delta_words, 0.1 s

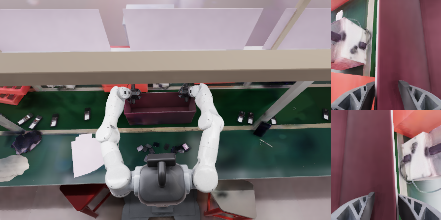R 136 1141 829, -49 75 45, -2 -52 85, 25. L -184 1143 814, 46 75 47, 3 52 -85, 26. Camera 1347, 1 86 51, 100 -1 0

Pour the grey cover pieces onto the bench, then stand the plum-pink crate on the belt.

R left 1 down 2 away 1 tipright 1 close 4 L down 2 away 2 tipaway 1 close 3
